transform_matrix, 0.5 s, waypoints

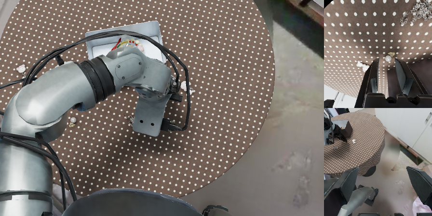R 156 -277 192, 75 35 -56, 36 -93 -10, 82. L 313 43 20, 16 -3 -99, 13 99 -1, 26. Camera 103 7 718, 25 4 -97, 16 -99 0
right matrix: 0.551 0.364 0.751 0.156 0.131 -0.926 0.353 -0.277 0.824 -0.096 -0.558 0.192; gripper: 0.082
left matrix: -0.978 0.130 0.161 0.313 0.126 0.992 -0.032 0.043 -0.163 -0.011 -0.986 0.020; gripper: 0.026

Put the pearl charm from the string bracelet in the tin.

right matrix: 0.550 0.364 0.751 0.156 0.131 -0.927 0.353 -0.277 0.825 -0.096 -0.558 0.192
left matrix: -0.979 0.123 0.161 0.313 0.121 0.992 -0.024 0.046 -0.163 -0.004 -0.987 0.012; gripper: 0.025
